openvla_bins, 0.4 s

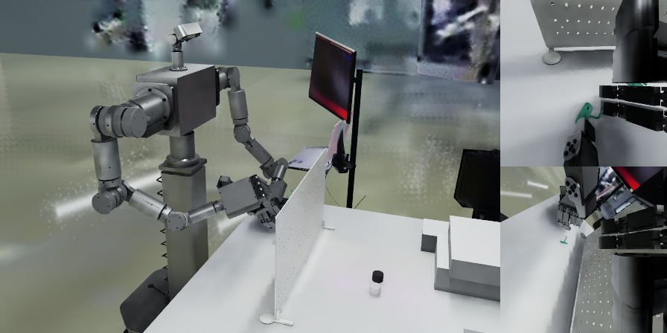R 19 130 1851, 32 48 82, -86 -22 46, 35, tips -108 -49 144, -115 -85 144, -93 -103 144, -51 -80 42, -35 -101 42. L 112 248 2191, 47 80 36, 27 26 -93, 39, tips -108 57 141, -114 94 142, -92 113 144, -46 83 41, -29 104 40. Camera 1015, 0 -94 -34

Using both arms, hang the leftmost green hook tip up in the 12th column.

128 128 128 128 128 128 53 128 128 128 128 128 128 128 128 128 128 128 128 128 128 128 130 129 129 129 129 127 31 127 132 125 136 118 124 136 119 124 128 128 128 128 128 128
